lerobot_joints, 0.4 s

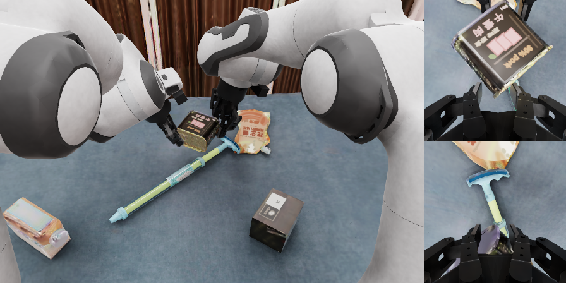R joints 2 30 13 -104 14 128 28, 600 -37 123, -14 28 -95, -92 -38 2, 40. L joints -24 16 10 -127 -41 150 42, 566 78 127, 14 -33 -93, -92 -39 0, 41. Camera -96 -9 814, 68 -1 -73, -2 -100 0
{"right_j1.pos": 2.4, "right_j2.pos": 29.7, "right_j3.pos": 13.1, "right_j4.pos": -103.8, "right_j5.pos": 14.2, "right_j6.pos": 128.1, "right_j7.pos": 27.6, "right_grip.pos": 47, "left_j1.pos": -24.4, "left_j2.pos": 16.1, "left_j3.pos": 10.0, "left_j4.pos": -127.1, "left_j5.pos": -40.6, "left_j6.pos": 150.1, "left_j7.pos": 41.6, "left_grip.pos": 48}

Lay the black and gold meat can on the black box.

{"right_j1.pos": -0.9, "right_j2.pos": 16.9, "right_j3.pos": 15.7, "right_j4.pos": -120.2, "right_j5.pos": 22.7, "right_j6.pos": 132.1, "right_j7.pos": 24.3, "right_grip.pos": 47, "left_j1.pos": -29.5, "left_j2.pos": 8.4, "left_j3.pos": 7.7, "left_j4.pos": -133.7, "left_j5.pos": -36.8, "left_j6.pos": 151.3, "left_j7.pos": 35.5, "left_grip.pos": 48}
